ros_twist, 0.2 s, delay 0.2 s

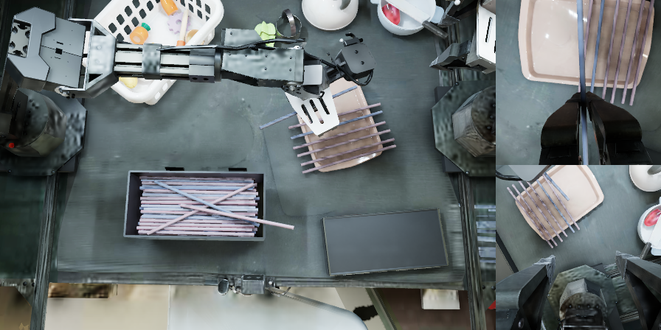R 54 -279 278, 10 34 -94, 96 -27 0, 62. L 15 -104 119, 12 -26 -96, -90 -43 0, 2. Camera -250 -8 838, 21 3 -98, 1 -100 -3

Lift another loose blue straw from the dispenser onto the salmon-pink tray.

right_twist: {linear: {x: 0.000, y: 0.000, z: 0.000}, angular: {x: 0.00, y: 0.00, z: 0.00}}
right_gripper: {position: 0.062}
left_twist: {linear: {x: 0.043, y: -0.077, z: -0.097}, angular: {x: -0.03, y: -0.01, z: -0.17}}
left_gripper: {position: 0.000}
